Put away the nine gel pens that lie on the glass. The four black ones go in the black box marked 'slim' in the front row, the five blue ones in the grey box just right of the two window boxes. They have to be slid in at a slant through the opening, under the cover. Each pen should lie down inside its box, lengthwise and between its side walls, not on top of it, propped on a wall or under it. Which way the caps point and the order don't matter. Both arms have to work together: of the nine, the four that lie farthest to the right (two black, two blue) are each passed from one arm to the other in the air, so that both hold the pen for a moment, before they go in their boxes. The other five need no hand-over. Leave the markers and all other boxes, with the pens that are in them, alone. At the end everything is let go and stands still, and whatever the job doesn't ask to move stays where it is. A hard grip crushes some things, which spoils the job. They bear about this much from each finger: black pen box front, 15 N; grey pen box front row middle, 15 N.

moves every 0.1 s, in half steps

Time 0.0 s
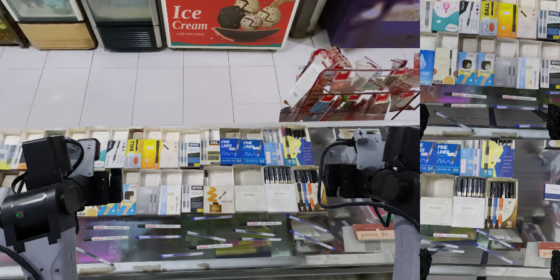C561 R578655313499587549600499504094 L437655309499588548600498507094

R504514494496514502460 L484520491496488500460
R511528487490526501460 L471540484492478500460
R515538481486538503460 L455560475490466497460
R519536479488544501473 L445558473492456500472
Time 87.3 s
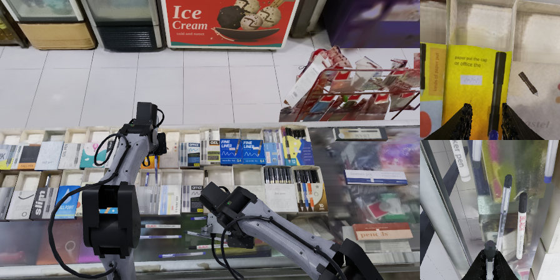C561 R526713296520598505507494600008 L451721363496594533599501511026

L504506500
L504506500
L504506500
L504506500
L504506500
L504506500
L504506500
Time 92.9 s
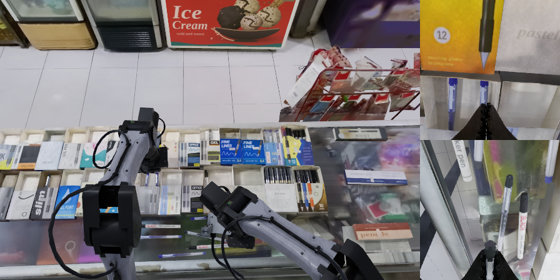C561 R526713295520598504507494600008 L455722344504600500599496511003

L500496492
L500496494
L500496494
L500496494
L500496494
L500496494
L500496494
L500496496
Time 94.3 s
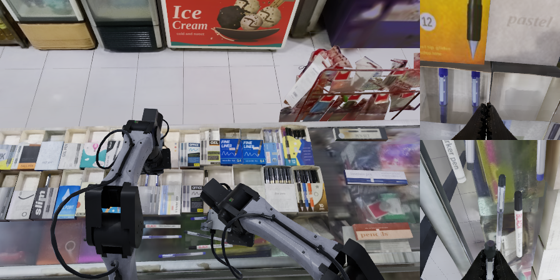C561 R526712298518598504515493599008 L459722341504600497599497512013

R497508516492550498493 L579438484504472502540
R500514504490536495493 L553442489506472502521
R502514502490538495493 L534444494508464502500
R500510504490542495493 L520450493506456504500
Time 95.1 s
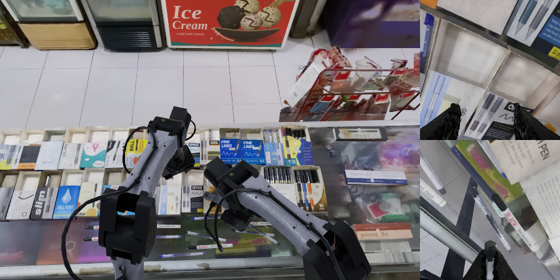C561 R526711304516598494556496583008 L475715338503600497589499546043

R498512508488554497493 L508456498507444510500
R498512508488556499493 L506458498505444512500
R498512508488556499493 L506462496503444514500
R496512508488556499493 L506466494503444514500
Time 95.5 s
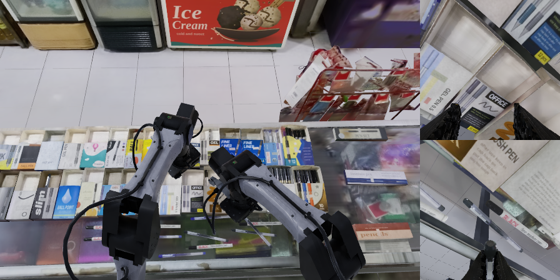C561 R526711307512599488575499566008 L479710338502600498574499567043

R494514508488554499493 L504476492501444514500
R494514508488554499493 L503484490497444514500
R494514508488554499493 L502484492497444516500
R493514510488556499493 L502488492495444516500
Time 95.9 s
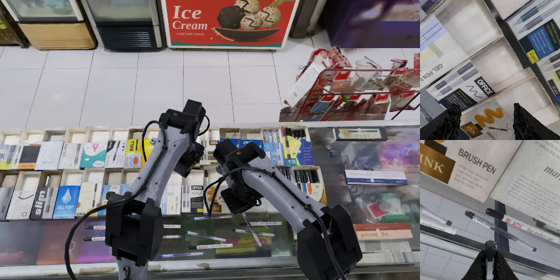C561 R525711310507599484590501544008 L482705337501600499554500584043

R493514510488556501493 L503496488491446516500
R493514510488556501493 L503500486489446515500
R491514512488556501493 L503500486491446516500
R489516513490554501493 L505500484491446516500
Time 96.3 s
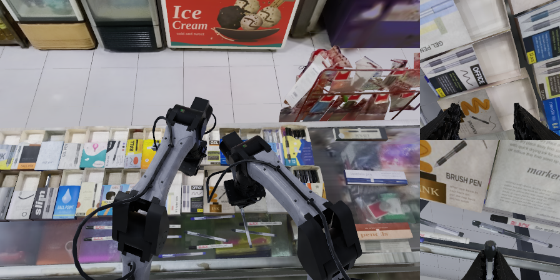C561 R525710312500598482598504519008 L486703336500600496530503595043

R489516513490554503493 L507504482489446513500
R489516515490556503493 L509510484489444513500
R487516521492556504493 L513534487489452511500
R484518527494556504493 L519556485489458511500
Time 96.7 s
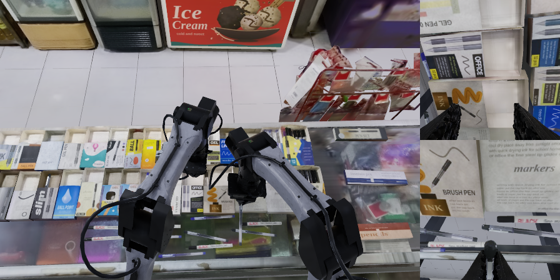C561 R525710314494598480600505494008 L489703335498600494506506600043

R482518529496556506493 L519570487491472510500
R482518531498556506493 L517582491494482508500
R482518533500556506493 L510566501498490506500
R482518533500556506493 L506548508500494504500
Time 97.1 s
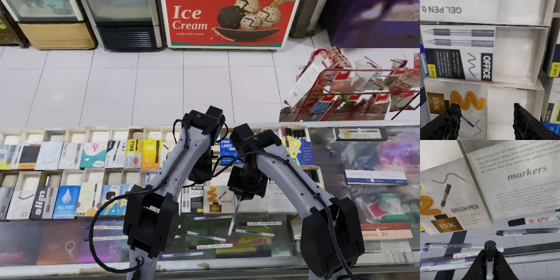C561 R524710316488598482595506468008 L492711333496599489497511599043

R482518533500556506493 L501530510
R484518531500556508493 L500524506
R484516531500556508493 L500524504
R486516529500556508493 L498524504
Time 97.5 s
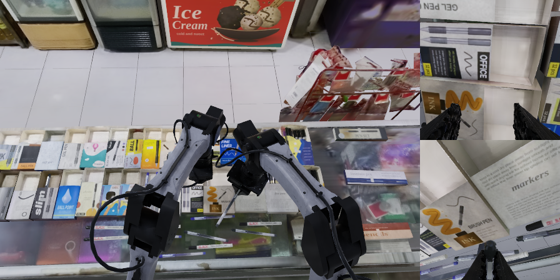C561 R523710320482597487583508445008 L492711333496599490496510599043

R486514527502556506493 L500524504
R488512527502556506493 L498524504
R488506529504556506493 L498524504
R488500531506558508493 L498524504
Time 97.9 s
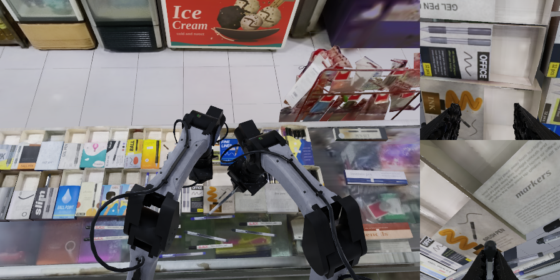C561 R521712323479597491566507425008 L492711333496599490496510599043

R488498533508558508493 L500524504
R488496533508558508493 L500524504
R488498535510556509493 L498522502
R490498535510556507493 L498516500
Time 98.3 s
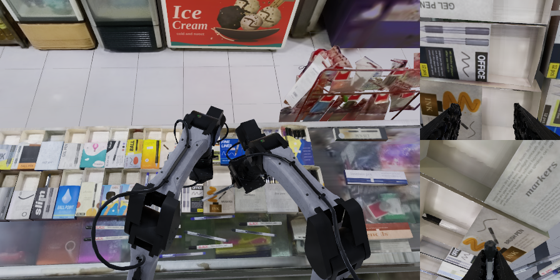C561 R519712326475597498544510411008 L492712334496599490496510599043

R492498528508542504493 L498516500
R494498528510540503493 L498516500
R494498528510540503493 L498516498
R497498526510536501493 L498516498
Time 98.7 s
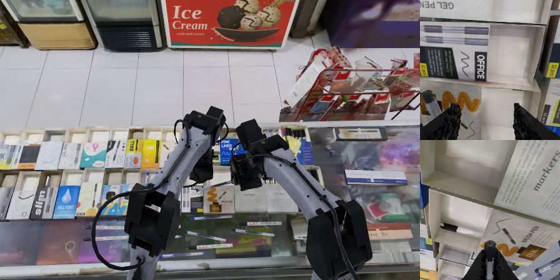C561 R518712329474596503526510404008 L492712334496599490496510599043

R496498528510538501493 L498514498
R496498530512540499493 L498516498
R497500526512534499493 L498514498
R494496528514526499493 L496514494
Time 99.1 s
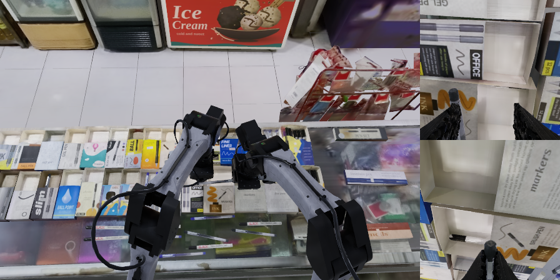C561 R519713330476597505510508401008 L493712335497600492496508600043

R492492528516516501493 L495514490496502504500
R493492520514510501493 L495514490496502504500
R493492514512504501493 L495514490496502504500
R493494510512504499493 L494512492
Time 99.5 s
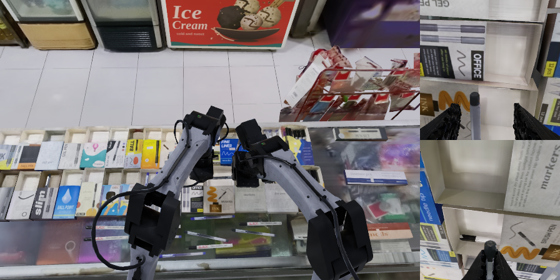C561 R518712332475597509506510401008 L492713335497600491496509600043

R493496510510502499493 L496512494
R493496510510502499493 L496508496
R494496508510502499493 L498506500
R494498508510500499493 L498506500
R494496508510500499493 L498506500
R494496508510500499493 L498504500
R494498508510500499493 L498504500
R494496508510500499493 L498504500
R494498508510500499493 L498504500
R494498508510500499493 L498504500
R494496508510500499493
R494498508510500499493
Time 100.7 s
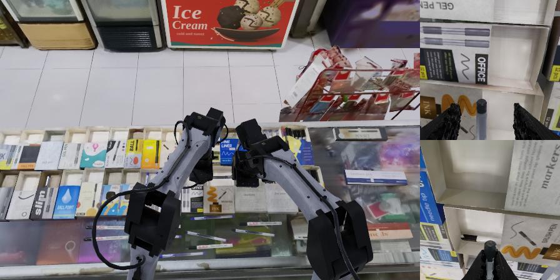C561 R518712332475597509505510401008 L492714334496599490496510599043

R494496508510500499493
R494498508510500499493
R494498508510500499493
R494496508510500499493
R494498508510500499493
R494498508510500499493
R494496508510500499493
R494498508510500499493
R494496508510500499493 L500500500500500502460
R494496508510500499493 L502500498500500502460
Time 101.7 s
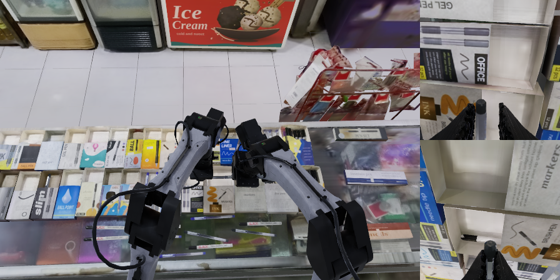C561 R518712333476597510505511401008 L492714334496599490496510599014

R494496508510500499493 L504500496500500502479
R492498506508500500493 L506500496500498500493
R492496506508500500493 L506500496500498500494
R494498502508500498493 L506500496500498500494
R492498504508500500493 L506500498
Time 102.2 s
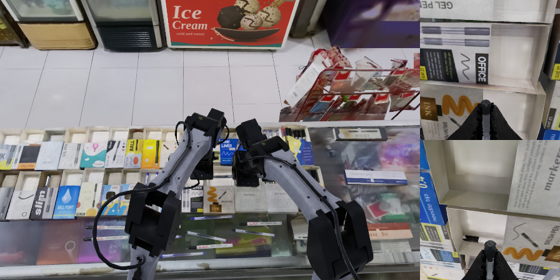C561 R519712333476597510505512401008 L492714333496599489497510599008

R492496504508500500493 L506500498
R492496506508500500493 L504498498
R492496506508500500493
R492496506508500500493 L504500498
R492496506508500500493 L504500498
R492496506508500500523 L504498500
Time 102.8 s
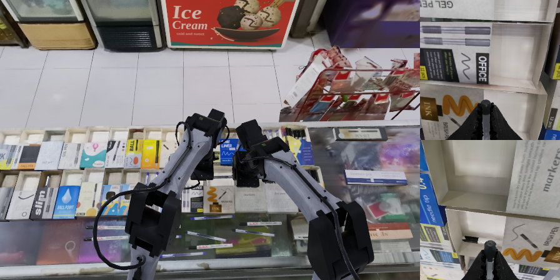C561 R519712332476597511505512401010 L493714333496599489497511599008

R492496506506500500523
R516480507506500500517
R548472505
R569474482498502498500 L478496501
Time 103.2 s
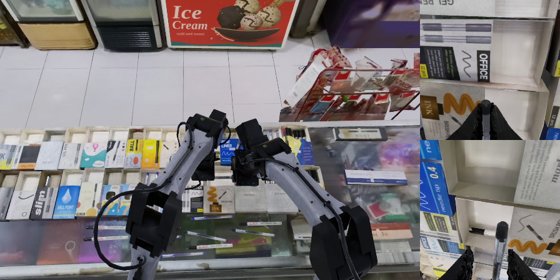C561 R519709334474595516505518402029 L493715333496599489498511599008

R584484461494504498500 L458496502
R582498438488502497500 L446494501502498502494
R567516422486500497500 L429480510506506504493
R555526415484500499500 L421464520510516505494
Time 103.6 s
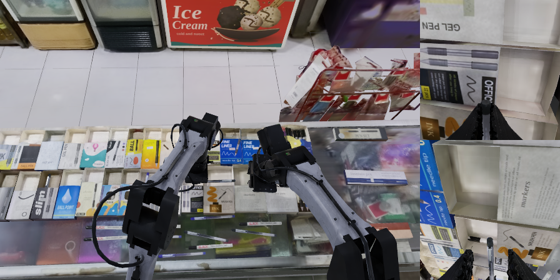C561 R530706327476596517501518402029 L486718331493599485497515599008

R549530409484502501500 L415454523512524507493
R535522440488502501500 L435454518512522505494
R533518442490502503500 L435458516512524507494
R534522436490502505500 L433460514510528509494
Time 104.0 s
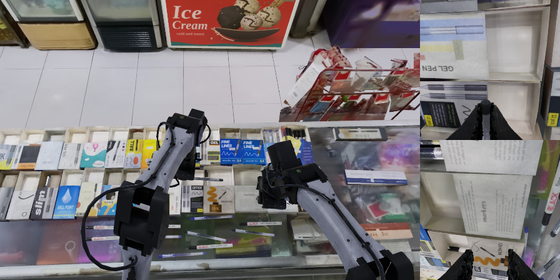C561 R536709316478596514498514401029 L477716334488599488505513599008

R543528418488504505500 L423460520511532511494
R529520442492502506500 L435460518512524509493
R527520445492502506500 L433458520513526511493
R528528437490502505500 L431458520513530511494
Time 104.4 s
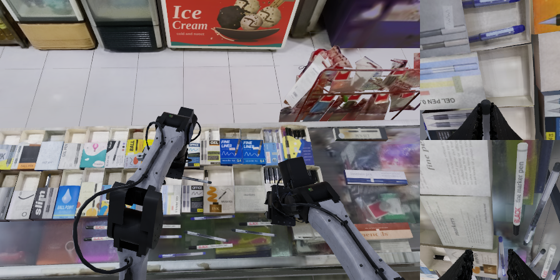C561 R542711306477596514495513401029 L469715336483598490516513598008

R537536420488502505500 L421458522513534513494
R530552436490502505500 L404454527515536515493
R519568455492500506500 L398452530517540517493
R507566474492498506500 L412454529517536515494
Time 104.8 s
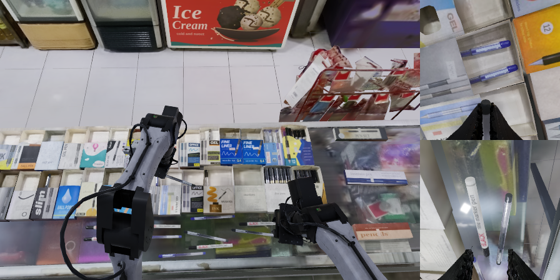C561 R547719295478597510492509401029 L456713337476597495530512595008

R500558492496496508500 L412454531519538515494
R498552504498496508500 L410454533521540515494
R498548502496496506500 L418456531519536513493
R498536498494498506500 L412452535521536515493
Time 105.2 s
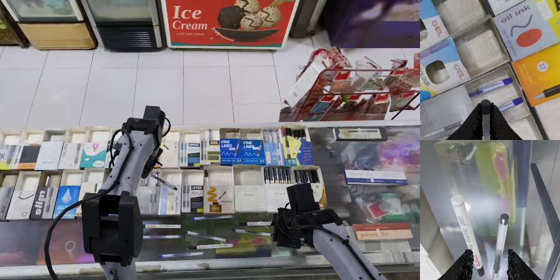C561 R547725295477597511492509401029 L445712340471596503544510589008

R498520500496498506500 L410450541523540515493
R498514496494498506500 L422454536521536515493
R499516490492498504500 L414450537525536515493
R501516488490498503500 L412448541527540516493
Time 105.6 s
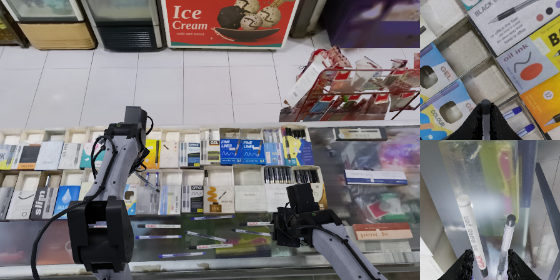C561 R547726296477596513492512401029 L433711341469594511557509582008

R501516486490498503500 L420448538525534515493
R501516486490498503500 L415444543527536516493
R501516486490498503500 L413444547529540516493
R501516486490498503500 L424446542527536514494
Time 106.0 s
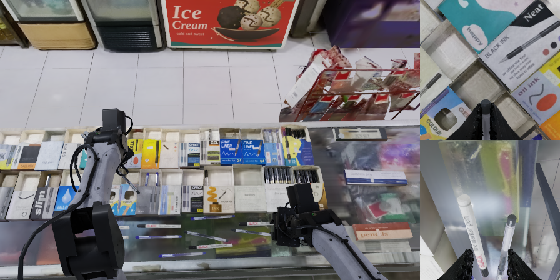C561 R547725297477596513492512401029 L421710344466592520568509573008

R501516486490498503500 L421442546531538512493
R501516486490498503500 L421440550533542510494
R501514486490498503500 L433442546531540510493
R499510490492498504500 L427438550533540510493
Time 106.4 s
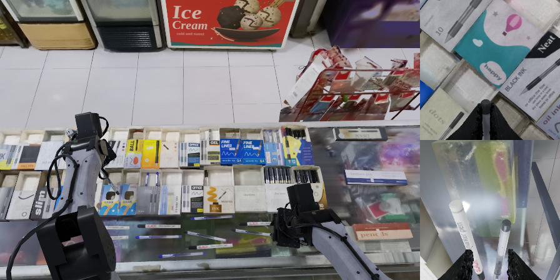C561 R547727296476596510493509401029 L409709346467590529577507563008

R498504494 L425434554535544510493
R498502496 L435434550535540510493
L429434550535542510493
L427434552537546510494
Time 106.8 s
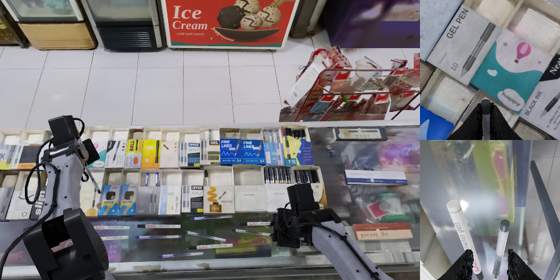C561 R547727295475596510493508401029 L398707348472587540586504552008

L437438551535542510493
L427436554535542510493
L420438562537546510493
L428440562535542510493
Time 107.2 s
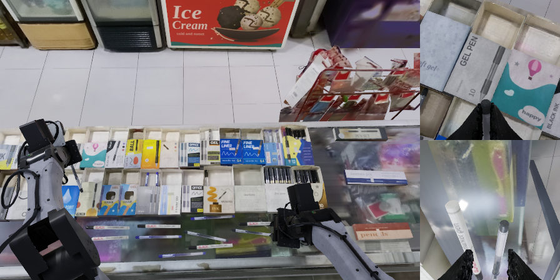C561 R547727295474596509493508401029 L387705350479584551592500538008

L423440558537544510493
L423436558537546510493
L433436556537542510494
L432444562535542510493
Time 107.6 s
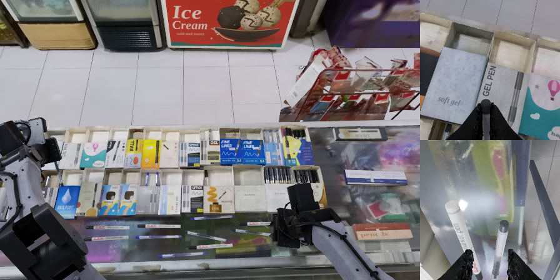C561 R547727295474596509493508401029 L376703355486578561597498525008

L438454571534542508493
L452456567530538506493
L475486545516528503494
L497506526506520500494
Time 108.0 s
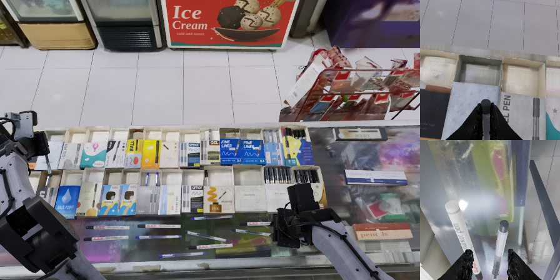C561 R547727295474596509493508401029 L368703363493574567599498513008

L501500520504516500494
L501504514502514500494
L499500510502512500494
L498500508502512500494
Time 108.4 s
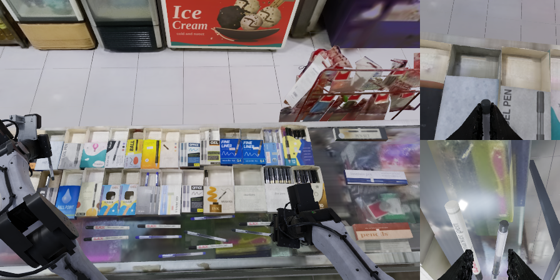C561 R547727295474596509493507401029 L369709362496577564599496511008

L496496508504510502493
L496494508504510502494
L496490508504508502494
L494492508504508502494
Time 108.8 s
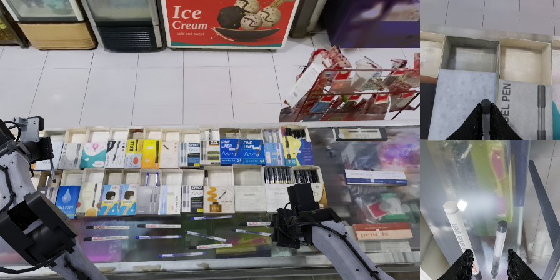C561 R547727295474596509493507400029 L369712362498579561599495509008

L491494510504508502494
L489494509504506502493
L489492509504506504493
L489484509506506504493
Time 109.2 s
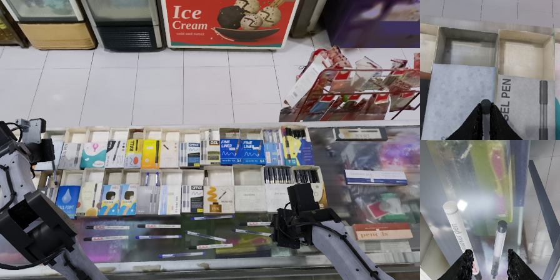C561 R547727295474596509493507400029 L370715361500581559599494509008

L487480511508506506494
L487476513510506507494
L487476513510506507494
L487476513510506507493
L487476513510504507493
L487476513510504507494
L487476513510504507494
L487476513510504507493
L487476513510504507494
L487476513510504505493
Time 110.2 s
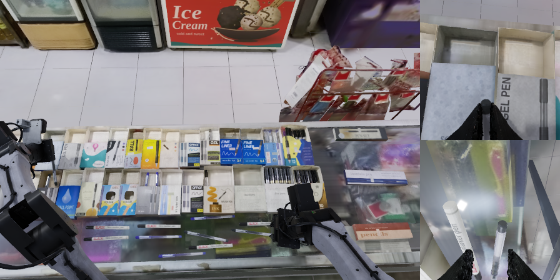C561 R547727295474596509493507400029 L370715361500581559600494508008

L489478513510504505494
L493482512508504502494
L497490510506504502494
L497490510506504500494
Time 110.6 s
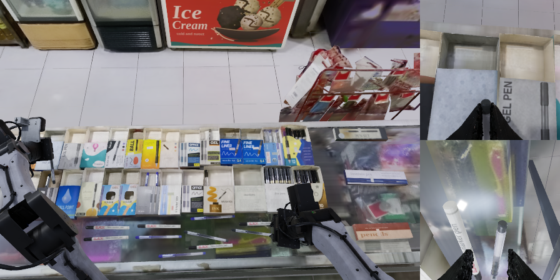C561 R547727295474596509493507400029 L369713362499580560600496507008

L497490510506504500494
L498492508506502500494
L500494508
L500496506
L500496506
L500496506
L500496506
L500496506
L500496506
L500496506
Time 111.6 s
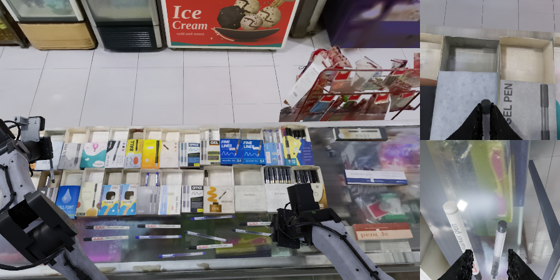C561 R547727295474596509493507400029 L369712362499580561600496506008

L500496506
L500498504
hold
hold
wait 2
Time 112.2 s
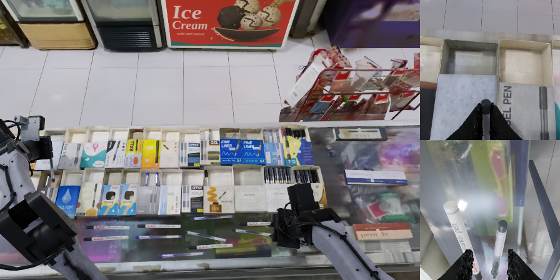C561 R547727295474596509493507400029 L369712363499579561600496506008

hold
hold
hold
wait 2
R494510496496496498500 L507516488492500496494
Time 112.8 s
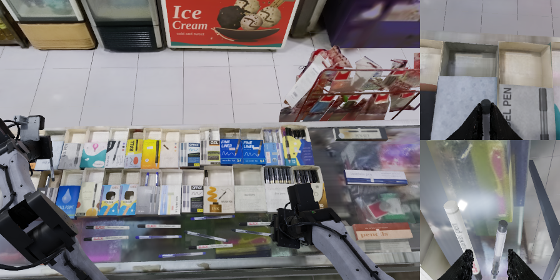C561 R547727295474596508493507400029 L369712363499578562600496506008

R489520489490494497500 L513528479486498491494
R491526487486494497500 L519546455473498488493
R493522488488494497500 L526564431459498488494
R494512494494496498500 L524558435461498488493
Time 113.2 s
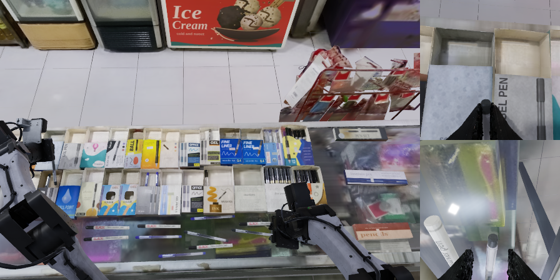C561 R547731293476597501494500400029 L371716360503582557600493506008

R494510492496496498500 L516556431458498494494
R495514490494496498500 L512552429458498498494
R495520486490496497500 L508548430460498500493
R497522486490496497500 L510544432460498498494
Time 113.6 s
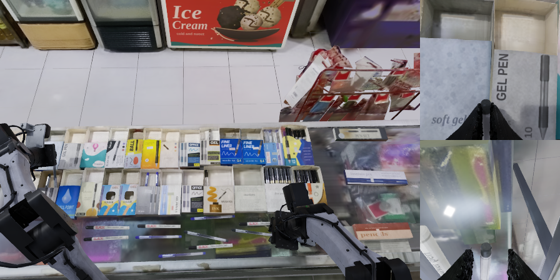C561 R547732292476597498494496400029 L371719356503587549600493507008

R497514490494496498500 L509540438464498498520
R497514488494496498500 L509536446470498498520
R497514488496496498470 L498510468480498503515
R497516488496496498470 L487484485490498507500
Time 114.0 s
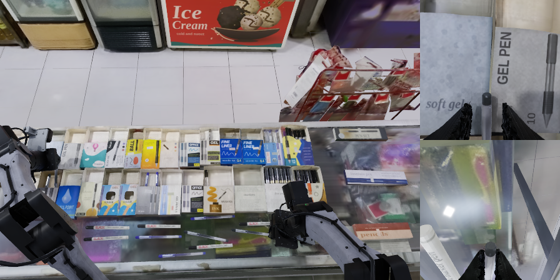C561 R547732293476597497494496400009 L372721353502590543600494508026

R497514484494496498490 L494474508489498509500
R497514482494496498493 L501468524487496509500
R494490498508496500493 L506490528481494511500
R491466512522496503493 L517514525473492511500
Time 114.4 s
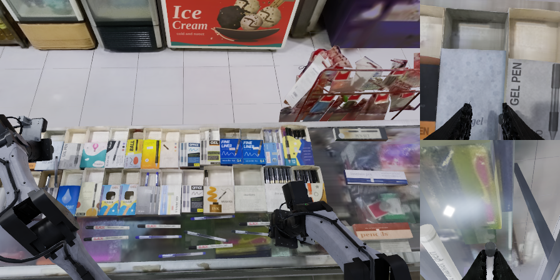C561 R546732294476597498494497400008 L368715360495589545600501508026

R491442510522496503493 L522532503472492504500
R494432506516496501493 L517534483474492501500
R494440494 L508524466476490499500
R497452488 L502514468482490501500
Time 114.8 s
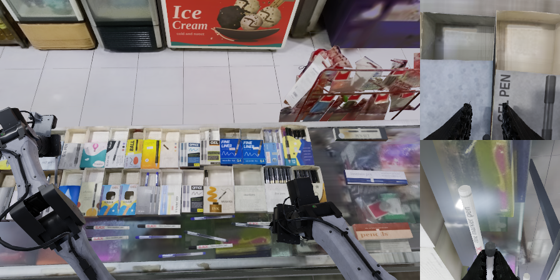C561 R546723297474596508494506400008 L371719362494592540600503507026

R497464484 L502510472484492501500
R499470482 L501512474484492499500
R499472486 L503512474486494499500
R497472488 L503512474486494499500
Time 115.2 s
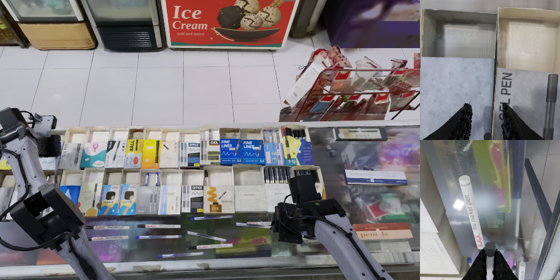C561 R546718296474597506494504400008 L371719362494592539600503508026

R497472490 L503512476486494499500
R496474492 L503512476486494499500
R498474492 L503514474484494499500
R498476492 L503514474484494499500
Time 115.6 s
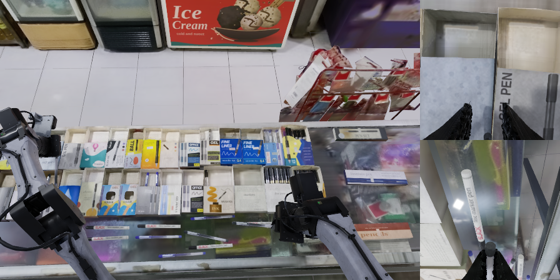C561 R546715296474597505494504400008 L371719362494592539600503508026

R498482492 L503514474484494499500
R498488494 L503512476486494499500
R498492494 L503510476486494499500
R498490496 L503506480488494499500
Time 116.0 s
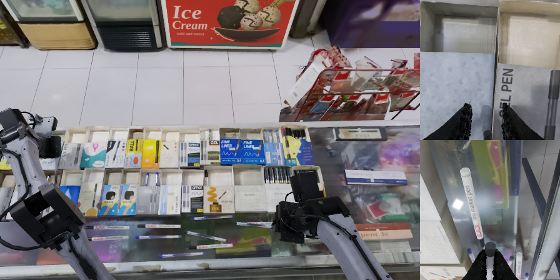C561 R546715295474597505494503400008 L371720361494593537600503508026

R498492496 L503506482490494499500
R496490498 L503506484490494499500
R496490498504496498493 L503506484490496499500
R498492498 L503504486490496499500
